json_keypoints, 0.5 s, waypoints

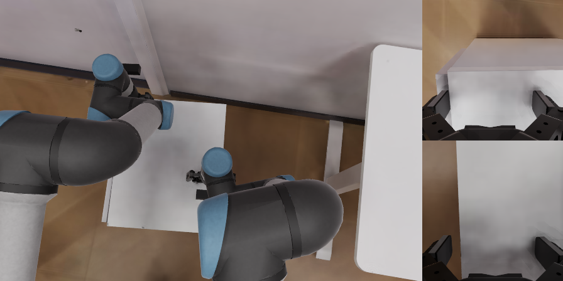R 479 96 -276, -6 5 -100, -9 99 5, 85. L 686 386 -273, -4 -8 -100, 10 -99 7, 85. Camera 320 69 989, 23 4 -97, 16 -99 0
{"right": {"points": [486.4, 90.1, -156.3, 484.2, 43.5, -278.6, 474.7, 147.8, -273.3]}, "left": {"points": [690.7, 395.8, -153.8, 690.8, 334.4, -269.5, 680.7, 438.5, -277.2]}}

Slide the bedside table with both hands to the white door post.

{"right": {"points": [486.5, 95.5, -158.7, 484.2, 51.3, -281.9, 474.6, 155.2, -274.6]}, "left": {"points": [690.5, 399.3, -156.8, 690.5, 337.8, -272.4, 680.3, 442.0, -280.2]}}
